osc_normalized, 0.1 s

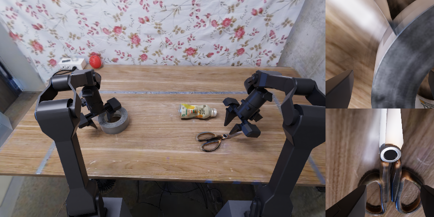R 325 -224 63, -12 39 -91, -97 -25 2, 41. L 363 312 35, -4 -1 -100, 65 -76 -2, 57. Camera -127 32 656, 69 2 -73, 2 -100 -1

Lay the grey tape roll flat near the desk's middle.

[0.003, -0.005, 0.047, 0.000, 0.000, 0.000, 0.03, 0.001, 0.001, -0.010, 0.000, 0.000, 0.000, -0.35]
